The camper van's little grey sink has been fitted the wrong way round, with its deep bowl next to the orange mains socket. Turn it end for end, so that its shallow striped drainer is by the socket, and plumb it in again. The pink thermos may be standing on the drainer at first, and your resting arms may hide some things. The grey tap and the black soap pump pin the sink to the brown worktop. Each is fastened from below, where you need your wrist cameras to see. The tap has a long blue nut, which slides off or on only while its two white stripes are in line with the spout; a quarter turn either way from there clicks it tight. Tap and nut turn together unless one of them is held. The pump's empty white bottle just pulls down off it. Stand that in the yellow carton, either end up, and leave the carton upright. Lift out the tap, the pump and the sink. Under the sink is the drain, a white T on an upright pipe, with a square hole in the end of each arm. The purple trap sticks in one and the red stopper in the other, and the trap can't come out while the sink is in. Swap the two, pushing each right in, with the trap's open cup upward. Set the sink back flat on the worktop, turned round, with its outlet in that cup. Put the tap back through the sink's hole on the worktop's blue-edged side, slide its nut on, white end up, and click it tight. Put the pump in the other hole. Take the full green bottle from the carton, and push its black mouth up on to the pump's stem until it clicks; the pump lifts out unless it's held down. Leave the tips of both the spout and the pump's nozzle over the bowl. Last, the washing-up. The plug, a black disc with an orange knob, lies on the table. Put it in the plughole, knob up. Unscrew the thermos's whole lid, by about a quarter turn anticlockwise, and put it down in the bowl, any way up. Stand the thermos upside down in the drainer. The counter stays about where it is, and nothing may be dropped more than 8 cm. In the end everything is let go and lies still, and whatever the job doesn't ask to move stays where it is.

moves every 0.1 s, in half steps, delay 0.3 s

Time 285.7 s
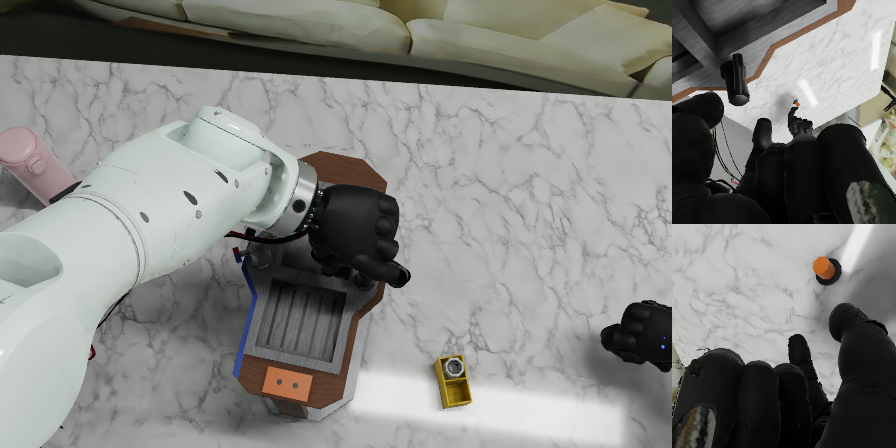C570 R610759303508599490582487444035e612658227 L509701313501596473600500505040e445605268

R509512493
R509512493
R507508493
R504506496
R502504498
R502502498
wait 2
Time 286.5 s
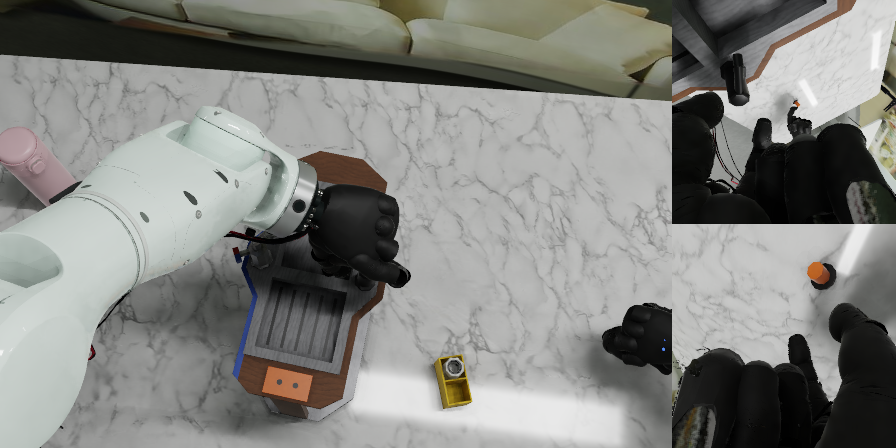C570 R611760302510599489581486444035e612659227 L509701313501596473600500505040e443606269

Le473504508
Le445512518
Le429520522
L502496500e429526522
L502496500e431532521
L502496498
L502496498
hold
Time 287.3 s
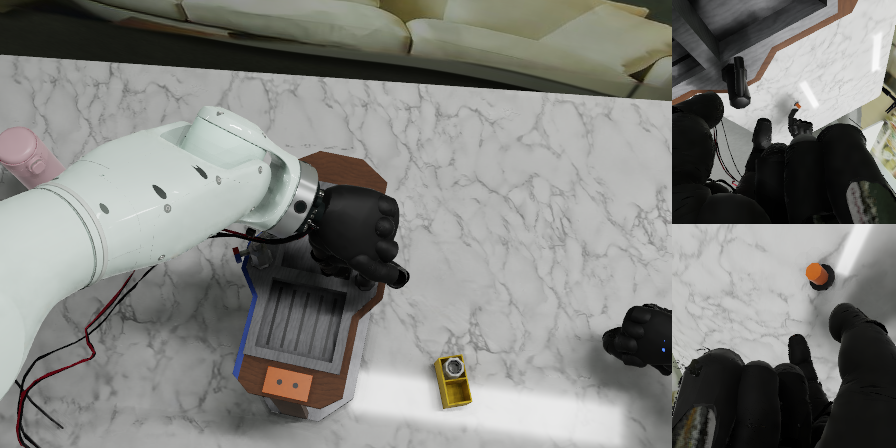C570 R611761302510599489581486444035e612659227 L509702313499596473600502505040e433609272

hold
hold
L470496500506498504500
L442490503512498505500
L428482506514496503500
L430474502518496501500
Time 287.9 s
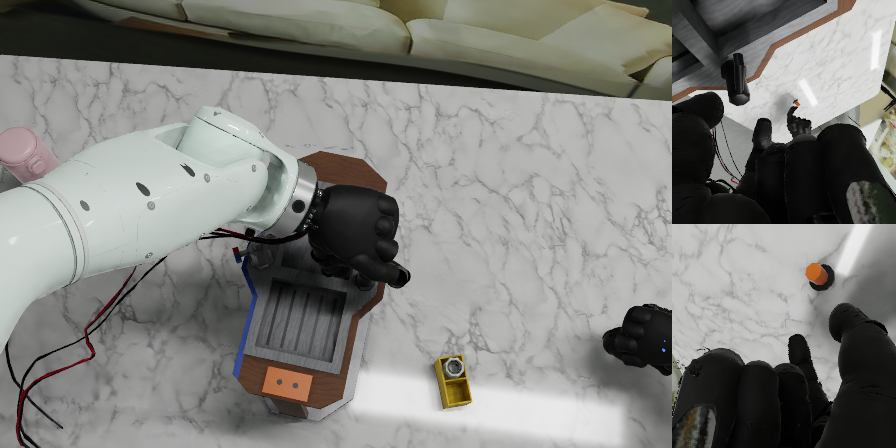C570 R611761302510599489581486444035e612659227 L508702312500597474600501505040e426610272

L430468498522496500500
L437468495522498500500
L436476499522498500500
L430482504522496502500
L428484506520494502500
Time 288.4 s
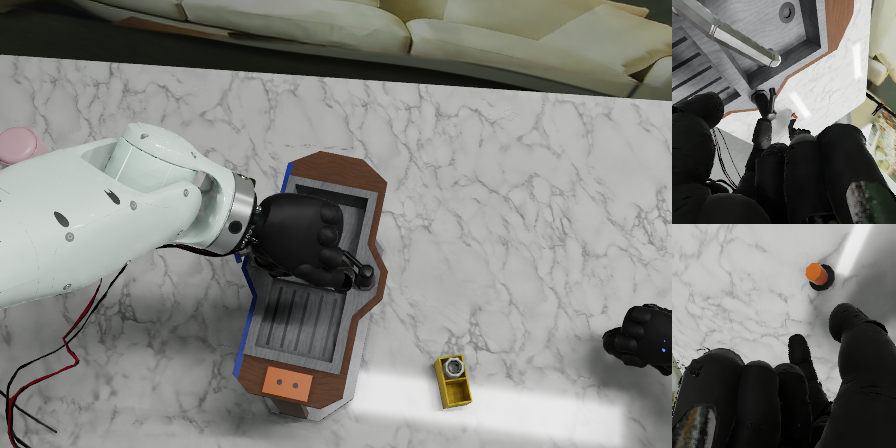C570 R611761302510599489581486444035e612659227 L491696312499600490600502507040e414603262

L428488508522494504500
L427494512524492504500
L427498510522492504500
L429504512522492504500
L429508516523492506500
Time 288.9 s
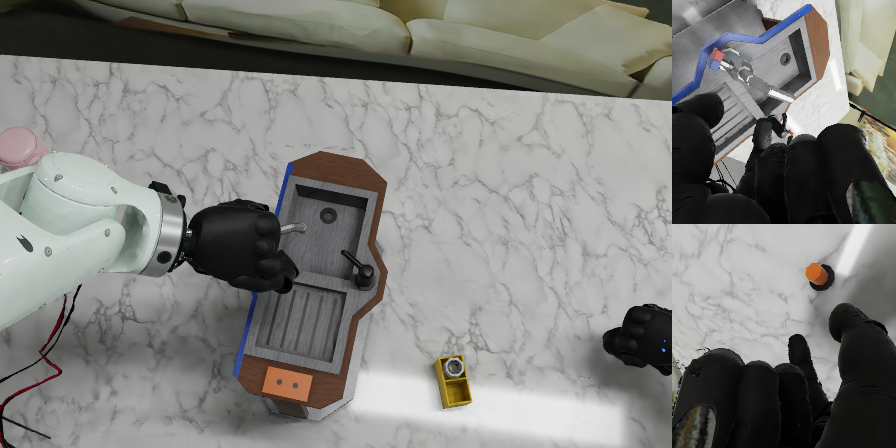C570 R611761302510599489581486444035e612659227 L473694314495599511599504511040e403599251

L431512514523492506500
L433516517523492506500
L435524517523492506500
L439524519521492506500
L441530519521490506500
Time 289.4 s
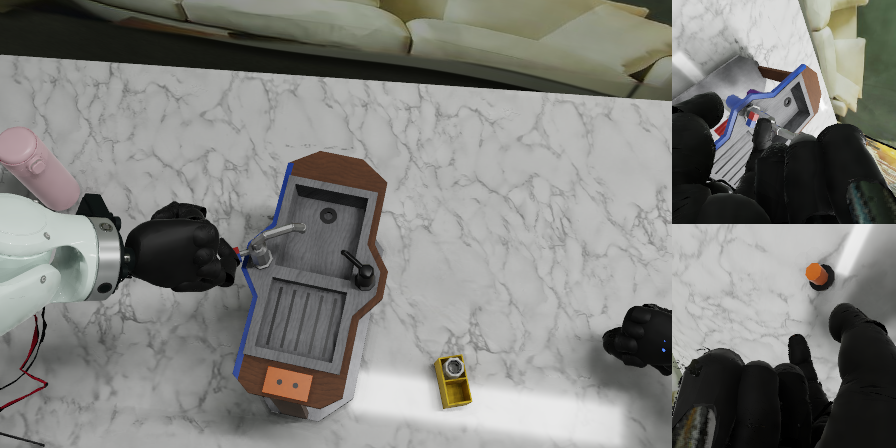C570 R611761302510599489581486444035e612659227 L456697318488594531598507518040e394599243

L440534523523490508500
L445538516521492508500
L447542518521492508500
L447548520521490508500
L451548518519490507500
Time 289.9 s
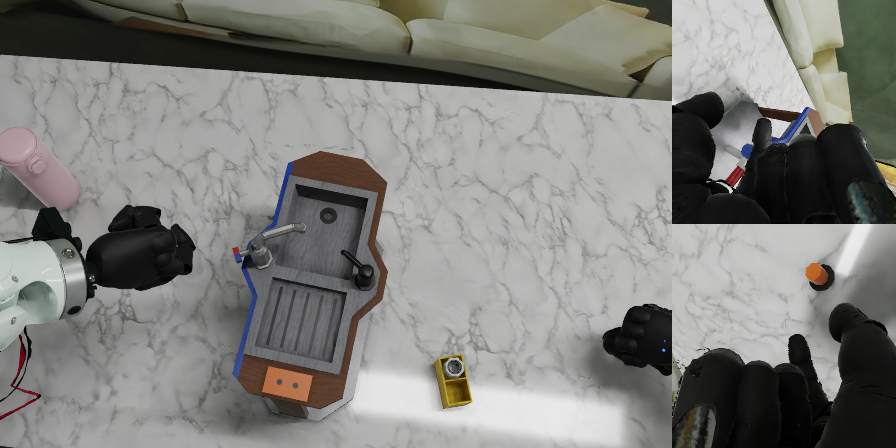C570 R611761302510599489581486444035e612659227 L441703324479584549596509526040e390603242

L451550518519490507500
L450552524519490509500
L452554522517492509500
L454554522519492511500
L454558524521490510500
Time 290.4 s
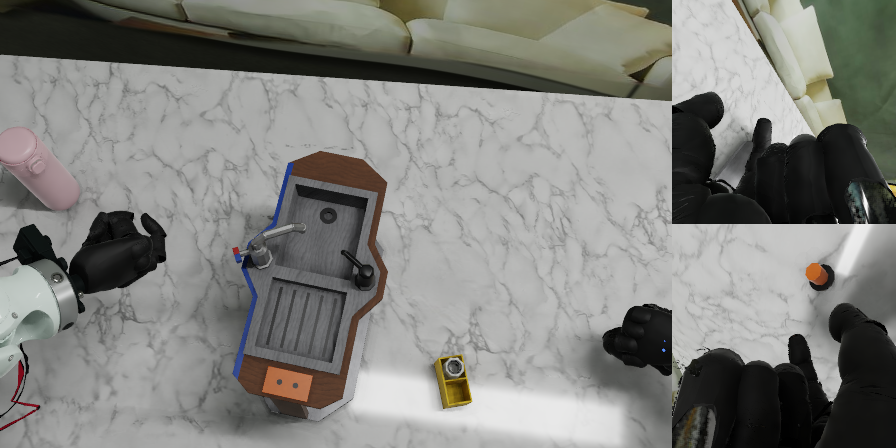C570 R611761302510599489581486444035e612659227 L429713330468571563593510536040e389610250

L460556521519492509500
L458558521519492509500
L456558526519490509500
L460558521517490509500
L460558523519492509500
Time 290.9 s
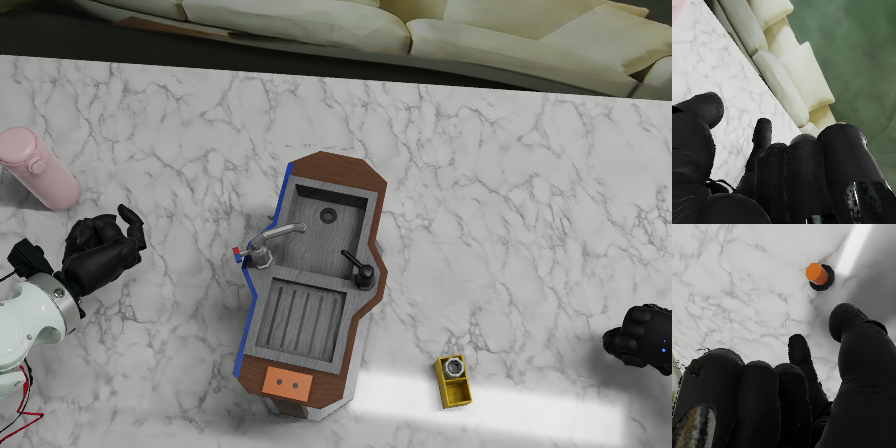C570 R611761302510599489581485444035e612659227 L418725337458554573589510544040e389623261

L458560525521492508500
L458558523519492509500
L460558523519492511500e499590514
L458556527521492510500e503596510
L456554524521490508500
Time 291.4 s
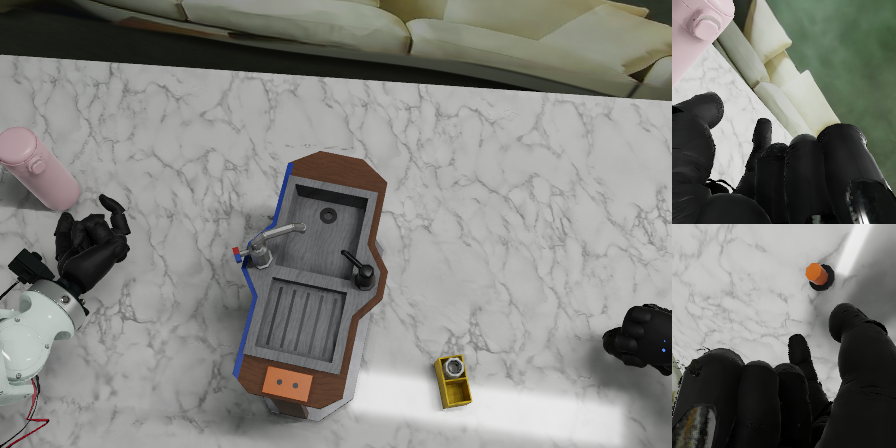C570 R611761302510599489581485444035e612659227 L408737345448536578585508553040e389642269

L460554521519492511500
L466550523519494511500
L470544520517494509500
L479534514512496505500e509564489
L483526511508496503514e505552486
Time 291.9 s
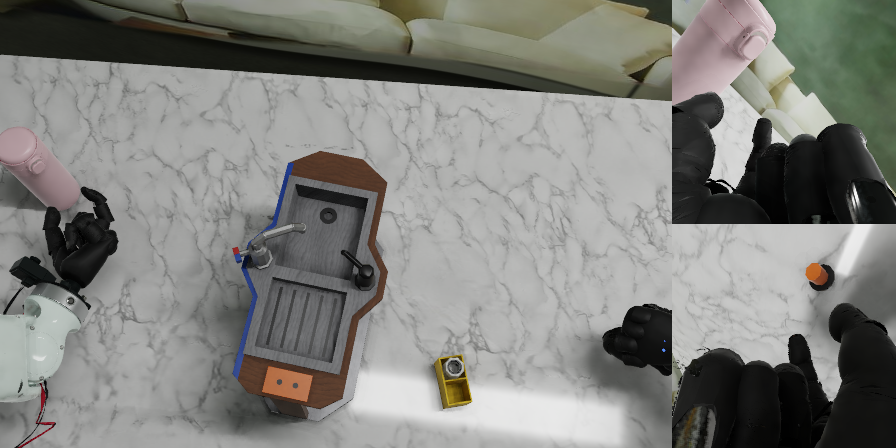C570 R611761302510599489581485444035e612659227 L397748352440515579580504560040e392662271

L479520510508496503514
L483516509508498503507
L491514509506498504500
L491512507504498504500
L493510507504498502500
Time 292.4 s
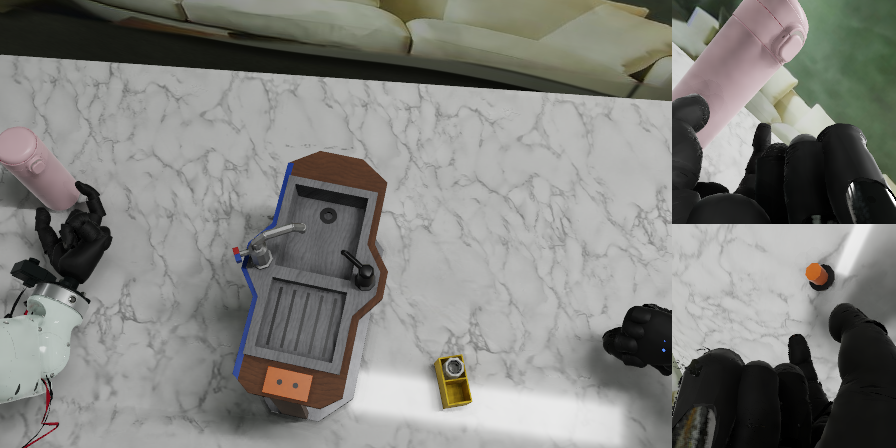C570 R611761302510599489581485444035e612659227 L392753355437506578578501563053e395675270

L494508506504498502500e499524486
L496508506504500502532e497524484
L488508505504498502532
L492506501502498500516
hold
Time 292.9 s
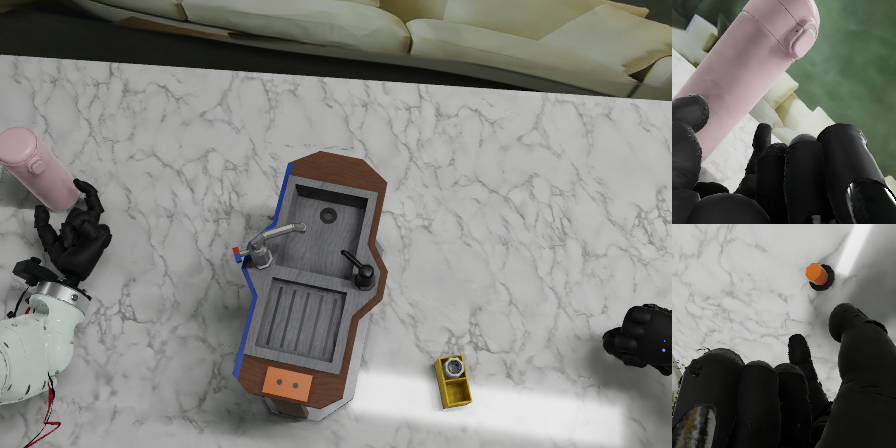C570 R611761302510599489581485444035e612659227 L390756357436501577577501564069e397681269

hold
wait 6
R504504502496514506500
R508508505491528513500
R512510505489532515500
R511506507491532517500
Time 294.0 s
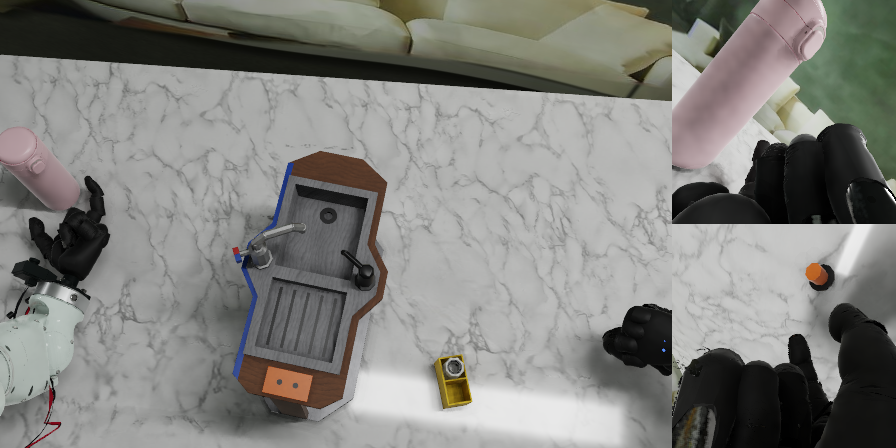C570 R611760302507599488579487441035e612659228 L389756357435501576576500565084e397684267

R510504505489532517500
R510506505489532515500
R509506507489532517500
R508506505489530517500
R510506505489530517500
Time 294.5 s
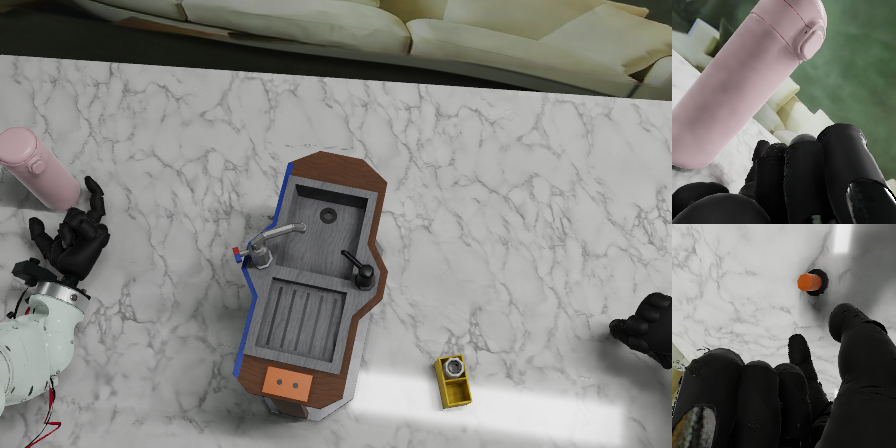C570 R614762304488597480560491420035e611662229 L389756357435501576576500565084e397684267

R508506505489532517500
R508506505489532517500
R508506505491530517500
R509506507491530517500
R508508505489532517500
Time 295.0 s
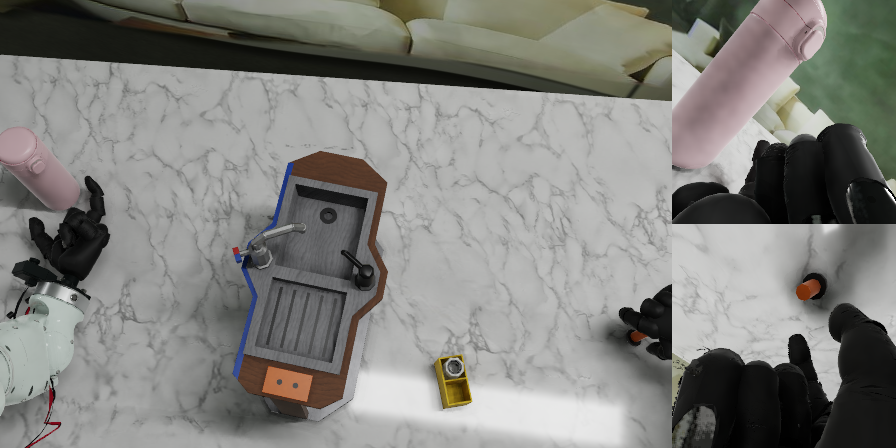C570 R616762306466591478536491407035e610664230 L389756357435501576576500565084e397684267

R508508505489530517500
R508508503489530517500
R508508505489530517500
R508508505489530519500
R508510505489530519500
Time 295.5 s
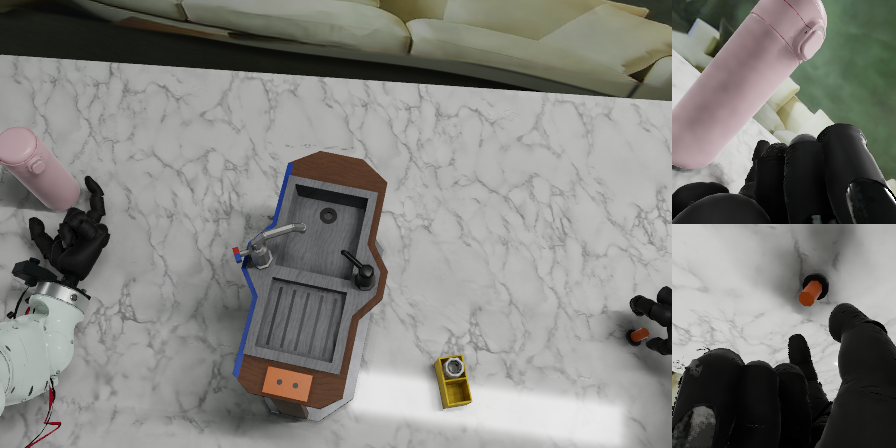C570 R618764308446583484509487401035e610667230 L389756357435501576576500565084e397684267

R510512503487530517500
R506508500493518509500
R504506500493514509500
R508508501491522515500
R508508501493518511500
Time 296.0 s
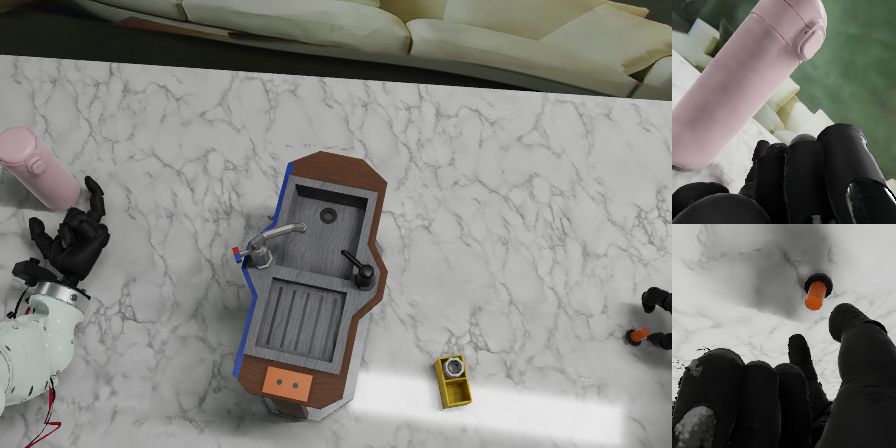C570 R621765309432573492488478403035e609669231 L389756357435501576576500565084e397684267

R502506500496508504500
hold
hold
hold
R492512497500498498500
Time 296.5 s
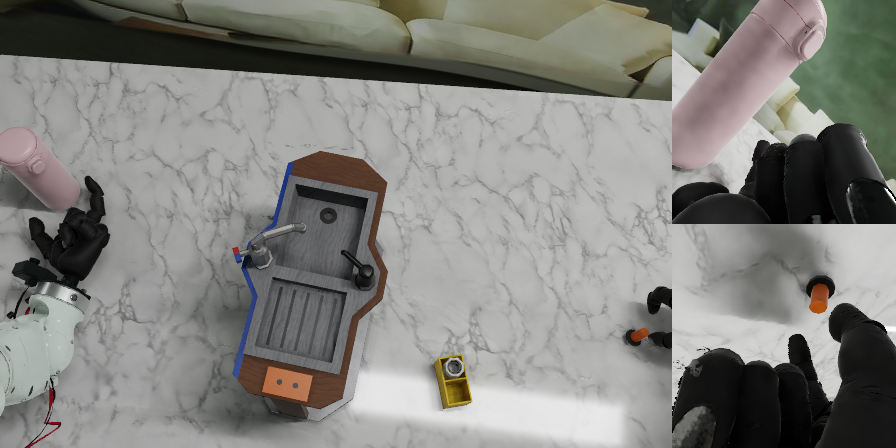C570 R622766309427568497478472406035e609671231 L389756357435501576576500565084e397684267

R487518491
R485520489500498498500
R489518489
R495510492
R496510494
R496512496
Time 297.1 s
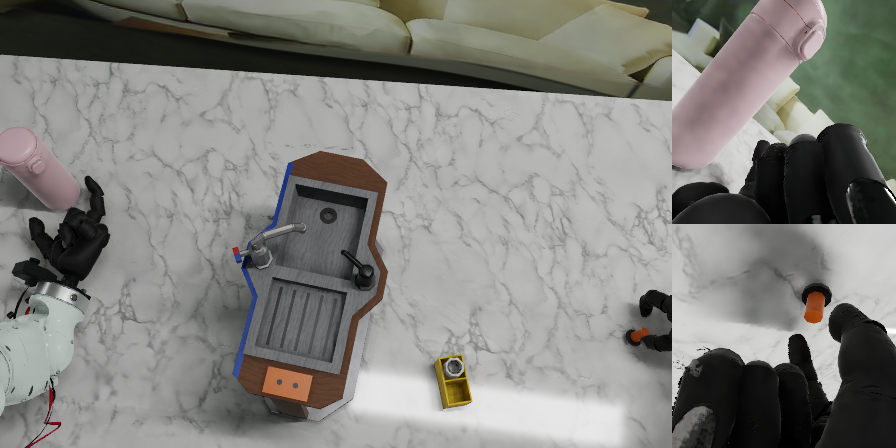C570 R620770308428569496479473406035e609671231 L389756357435501576576500565084e397684267

R494516494
R496516494
R498512496
R500506498500500498466
R500502498500500498466
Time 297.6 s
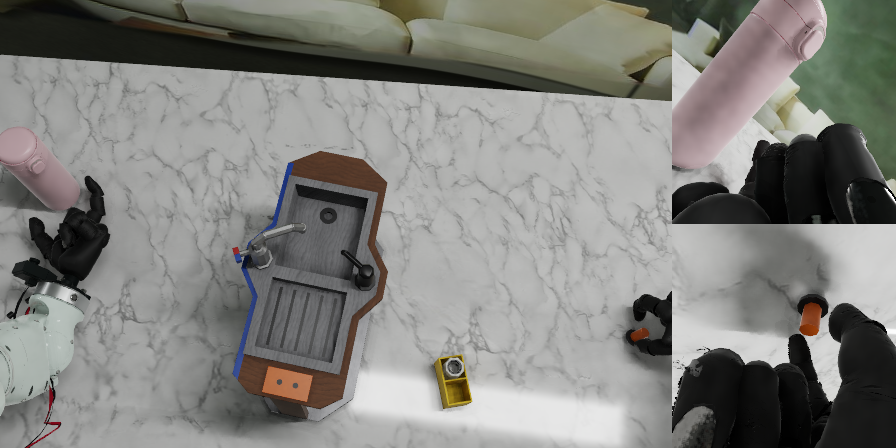C570 R618772307428569496479473406035e608672231 L389756357435501576576500565084e397684267

R500500498500498500492
R500498500500498500492
R500500500500500500492
hold
hold
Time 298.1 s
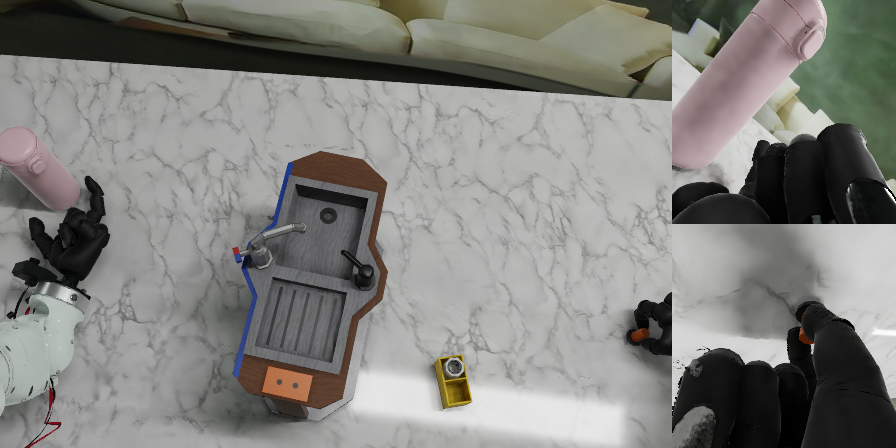C570 R618773307428569496479473406011e608672231 L389756357435501576576500565084e397684267

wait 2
R498470502
R494440502500498500492
R464424521506492498492
R430426534508486497492
R405428540510482499492
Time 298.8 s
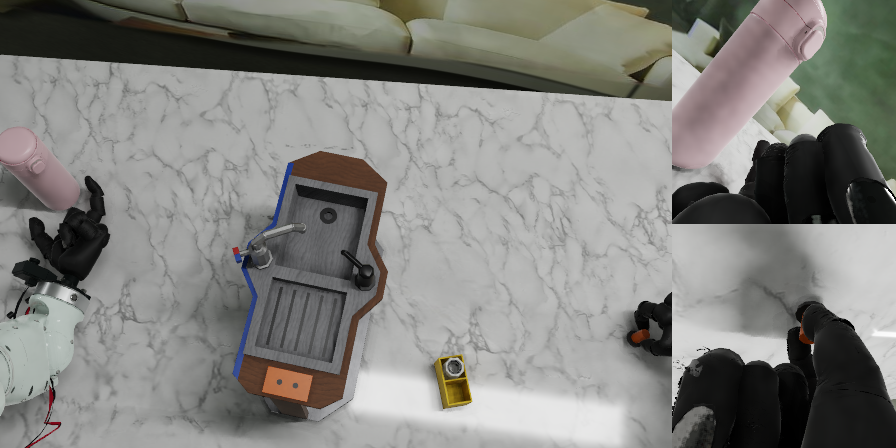C570 R618769306428570494479471406011e610669228 L389756357435501576576500565084e397684267

R409430537510484497492
R407434536508484497492
R407434536508482497492
R406434534510482497492
R408434533510482497492
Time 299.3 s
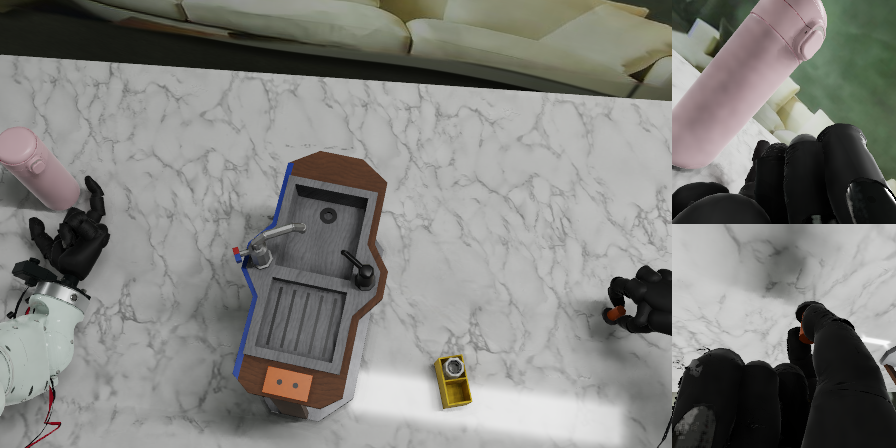C570 R599753313432573489490477403011e613660222 L389756357435501576576500565084e397684267

R408436531508482495492
R406436532508482495492
R404434530508482497492
R406434530508482497492
R406434530510482495492
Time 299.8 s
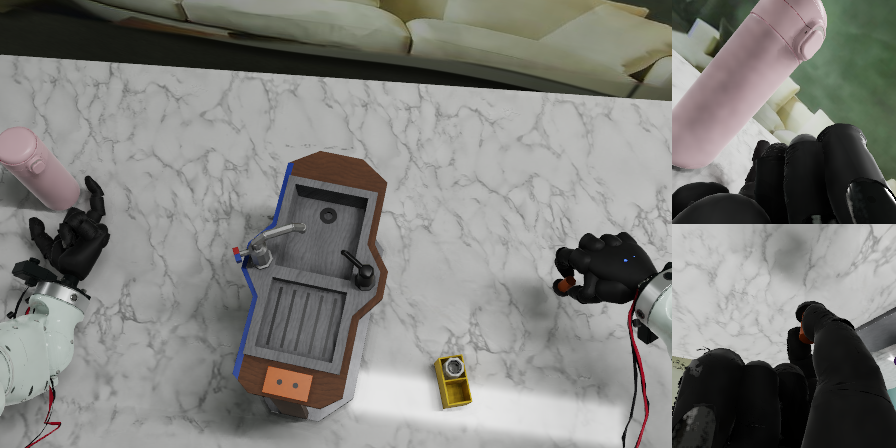C570 R576739320437576483504482402011e613657223 L389756357435501576576500565084e397684267

R406434530510482495492
R406436528508480495492
R406436528508480495492
R416444523508484497492
R427450520508486497492
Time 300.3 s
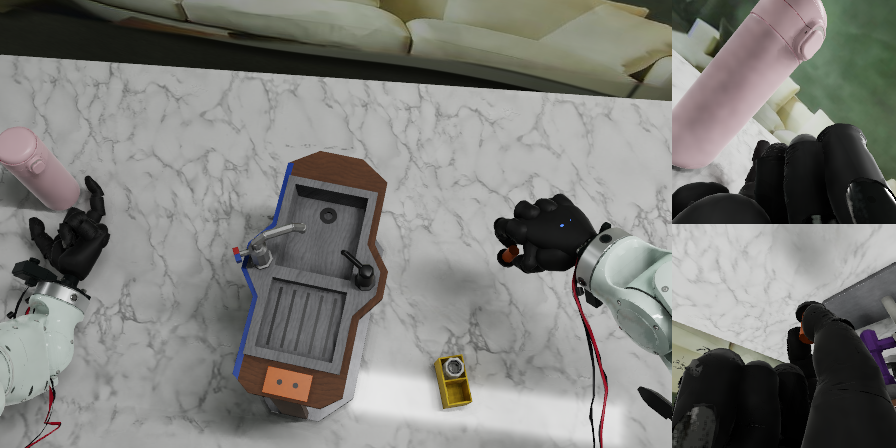C570 R554725326444580478518486403011e611654230 L389756357435501576576500565084e397684267

R437458517506488498492
R435458517506488498492
R433462515506486496492
R433462515506486496492
R433466517508486497492
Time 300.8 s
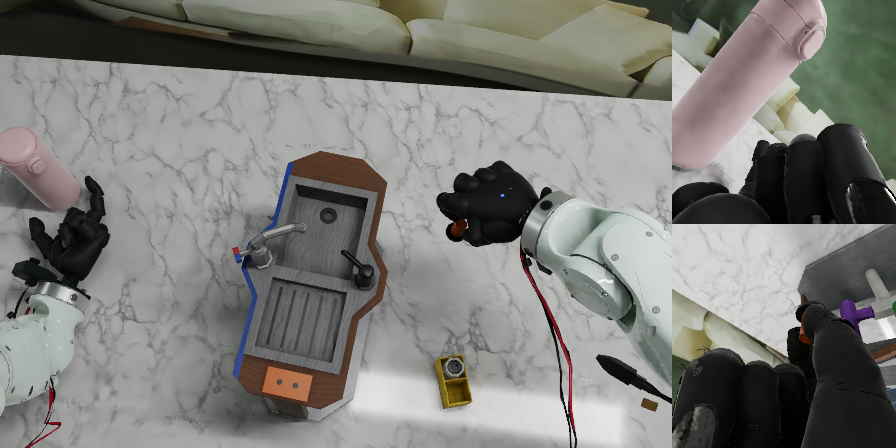C570 R536714330449582476529490405011e607652240 L389756357435501576576500565084e397684267

R431468518508486497492
R431472516506486498492
R431478516506486496492
R429486516506486496492
R427490514506486496492
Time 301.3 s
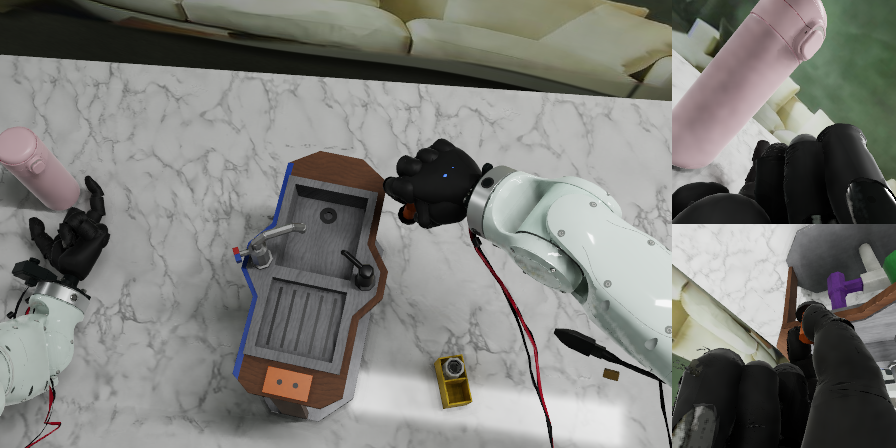C570 R519707333455585473541493409011e601650250 L389756357435501576576500565085e397684267

R429502514506486498492
R433512513506486498492
R441518509506488496492
R460516503504492498492
R478522502
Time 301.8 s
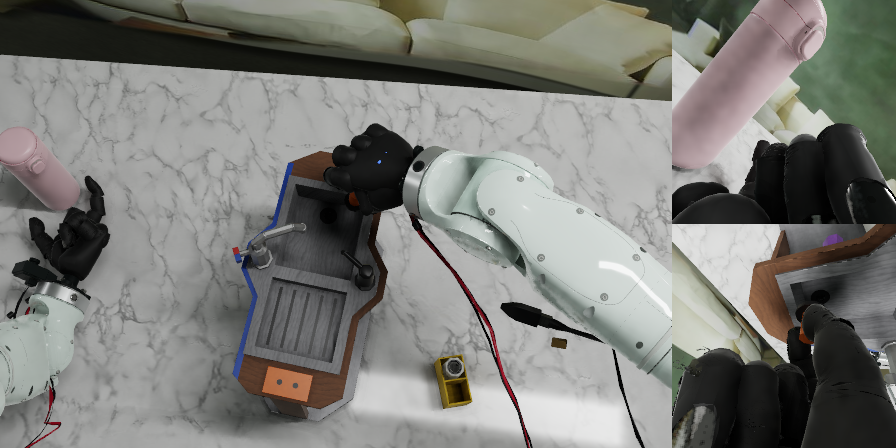C570 R502706337461588472551496414011e592649259 L389756357435501576576500565085e397684267

R490530503
R492532501
R496520500500498498492
R498516500
R498516500
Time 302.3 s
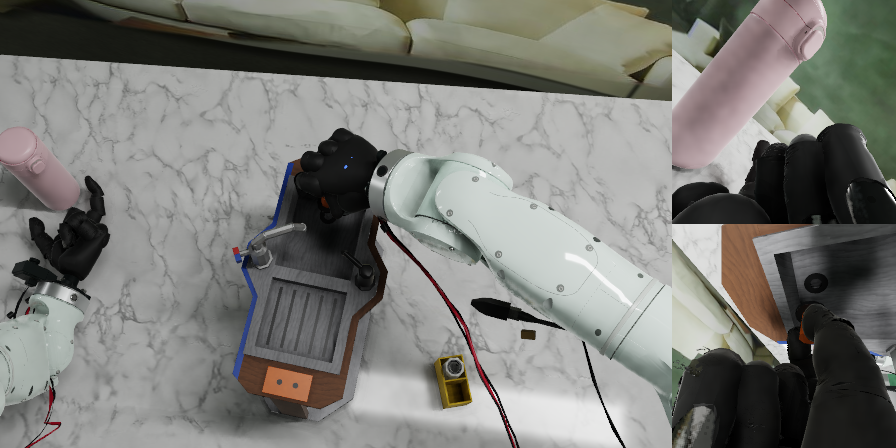C570 R496712337462589473554497416011e587651263 L389756357435501576576500565085e397684267

R498518500
R500516500
R500516500
R500518500
R498512500
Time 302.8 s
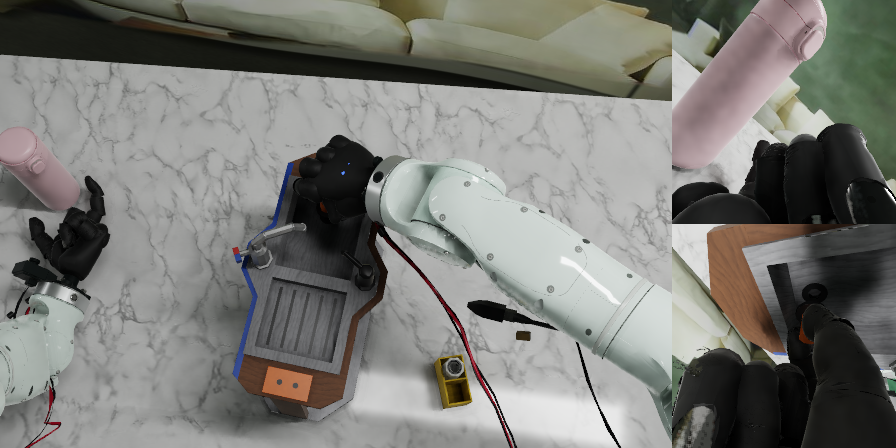C570 R495716337463589472555496416011e586652264 L389756357435501576576500565085e397684267

R498504500
hold
hold
hold
R502506500
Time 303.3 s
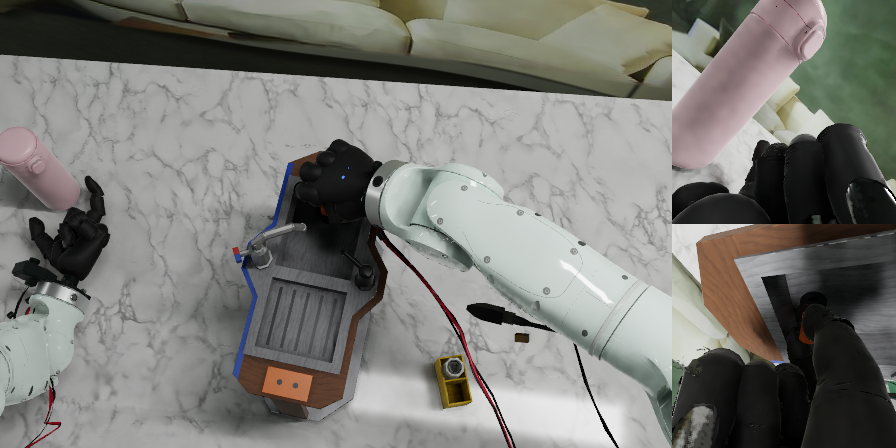C570 R495718337464589472555496416011e586653264 L389756357435501576576500565085e397684267

R506510500
R506512498
R504512500
R502512500
R502514500
R500500500
hold
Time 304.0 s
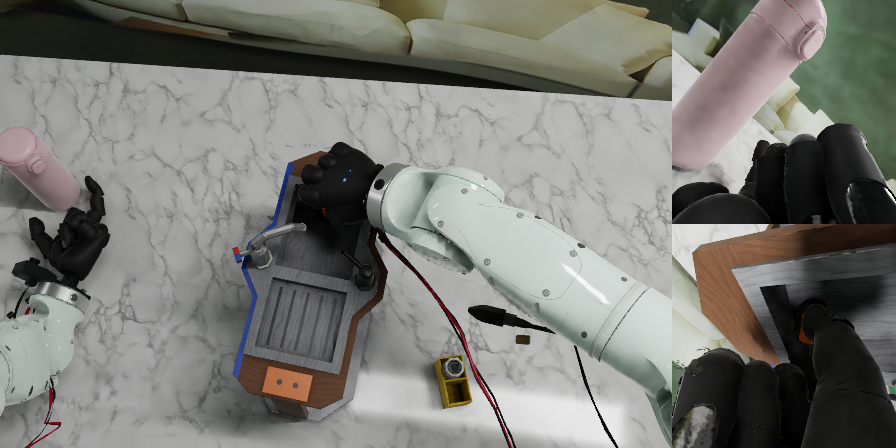C570 R496719337463589472555497416011e586654264 L389756357435501576576500565085e397684267

hold
hold
hold
R502498500
R504498500
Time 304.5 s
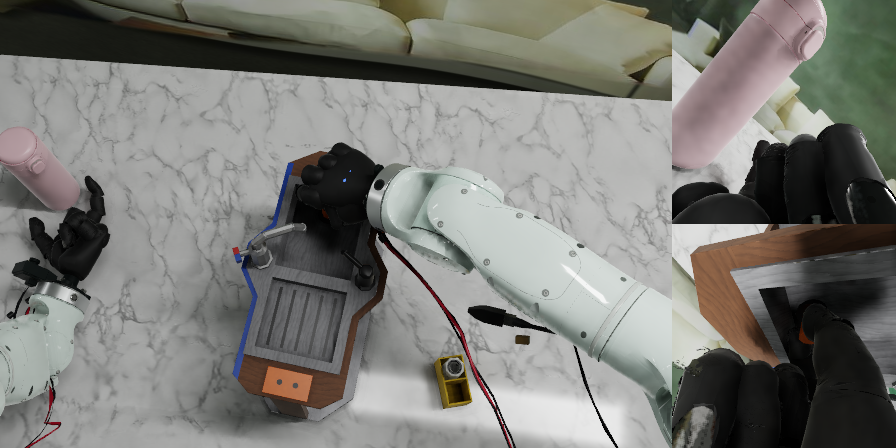C570 R496719337463589472555497416010e586654264 L389756357435501576576500565085e397684267

R504502500
R502506500
R500508498
R502512498
R502510500
R500500500
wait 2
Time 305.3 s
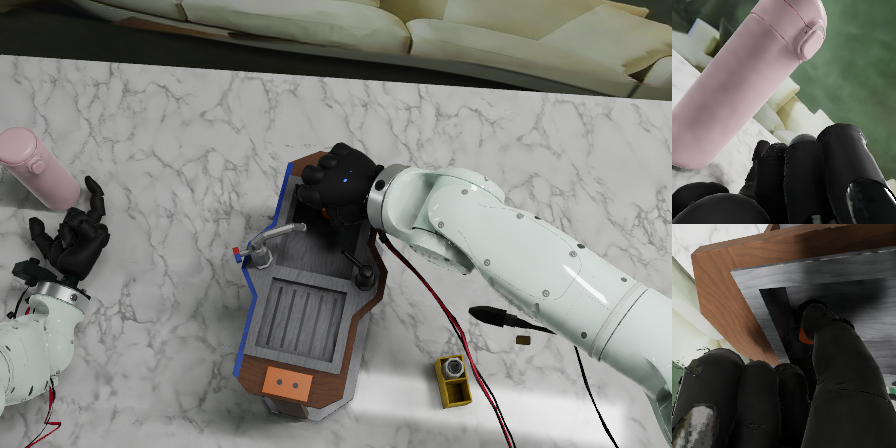C570 R496720337463589473555497417010e586654264 L389756357435501576576500565085e397684267

hold
hold
R500500500500500502514 L487498519
R500500500500500502511 L477498534
R500500500500500500508 L475494538
L488498521
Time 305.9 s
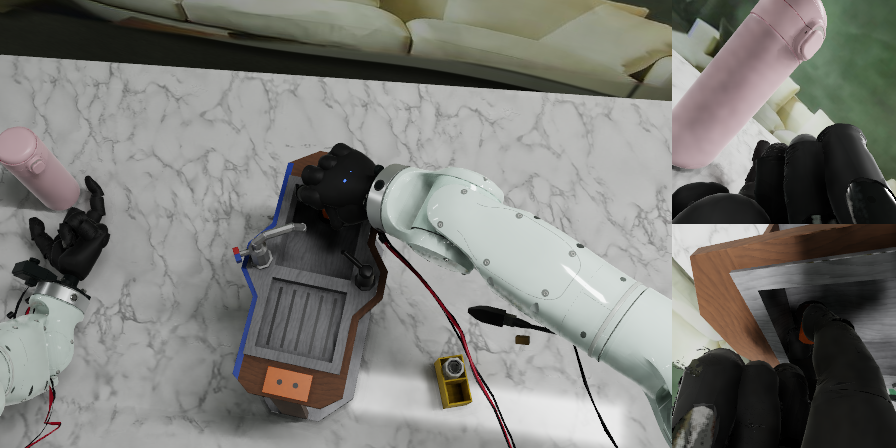C570 R496720337463589472555497416010e586654264 L388757358436501576576500564085e398684267

R500490500 L493500511
R500480502 L493502509
R500476502 L491500509
R502480500 L493500509e497514486
R500482500 L494500506e495514486
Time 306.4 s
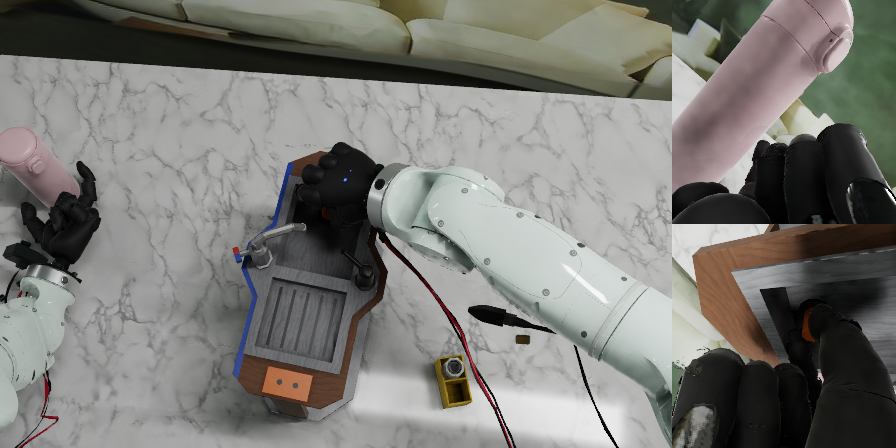C570 R496718337463589472555496416016e586653264 L384756364435501576576500565085e399688266

R500482500 L484498505
R500484500 L486500505
R500486500 L492500505
R500490498 L498502502500500500460
R500496498 L498500500500500500460
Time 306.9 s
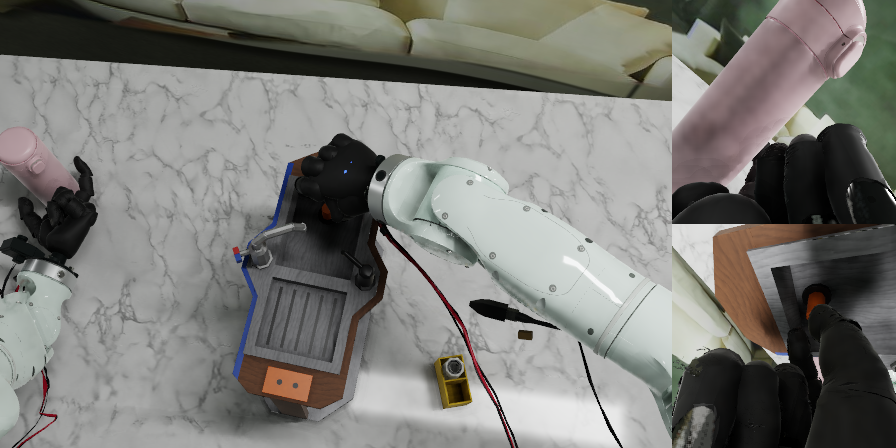C570 R496714338463589472555497416016e586651264 L383756366435501576576500565085e399690264

L500500500500500500460
L498498502502500500460
L498498502502500502460
L498498500500500500460
hold
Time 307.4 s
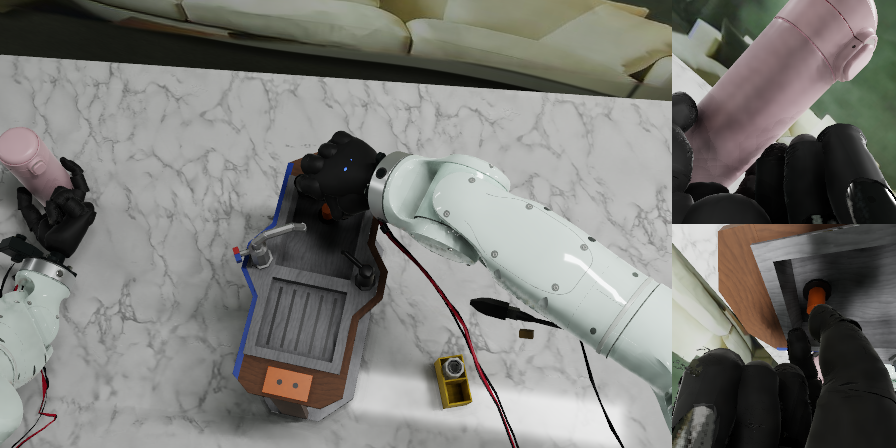C570 R496713338463589472555497416016e586651264 L383756366436501577577500564059e400691264

L498496500
L496496500
L496496500
L496498500
L496496502
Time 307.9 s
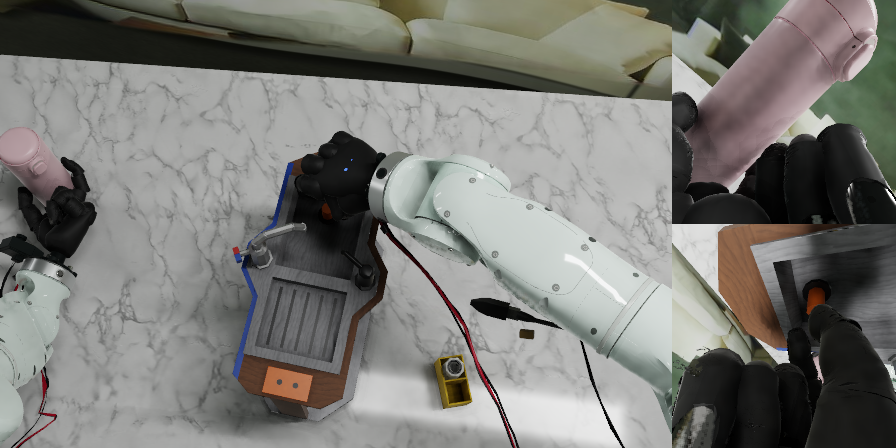C570 R496713338463589472555497416016e586651264 L383756366436501577577500564059e400691264

L496496502
L496498502
L496498502
L498498500
hold
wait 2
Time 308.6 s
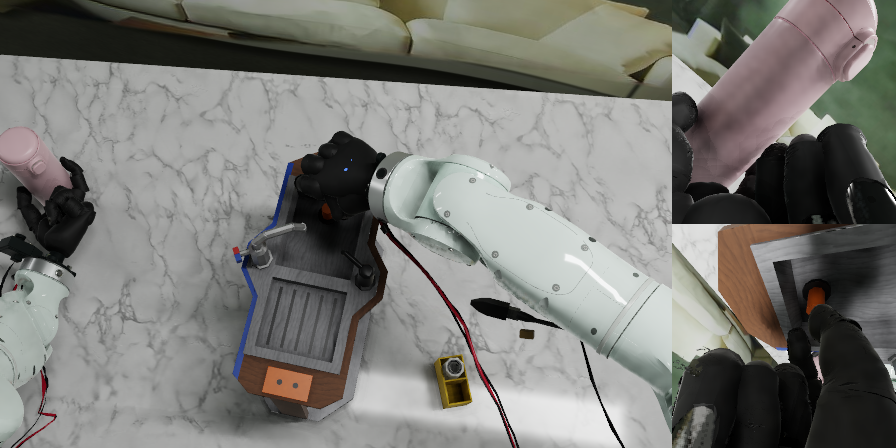C570 R496713337463589472555497416016e586651264 L383756366436501577577500564059e400691264

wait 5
R477480516503512492512 L508474497
R454462532505524482512 L518452495
R438450527507522483517 L537450491
R446456522507522485512 L557462485
R459466517505520486506 L565476485
